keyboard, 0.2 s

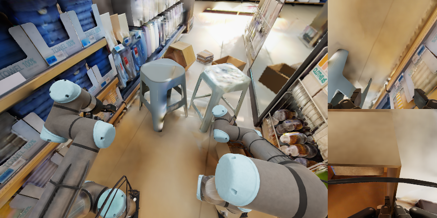R 495 784 492, 63 77 0, -3 3 100, 4. L -319 531 475, -2 87 49, -100 1 -6, 87. Camera 969, 0 73 68, 100 1 0

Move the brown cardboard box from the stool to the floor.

R> f2 x4
